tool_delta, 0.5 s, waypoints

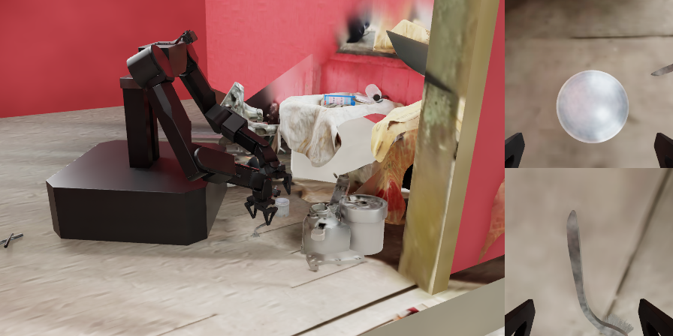R 35 834 1686, 2 100 4, 70 2 -71, 80. L 114 795 1852, 28 78 -56, -88 -2 -47, 99. Camera 877, 0 34 94, 100 0 0

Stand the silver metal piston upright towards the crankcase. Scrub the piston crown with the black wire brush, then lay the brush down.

R507491514498496493490 L499502533498500504500
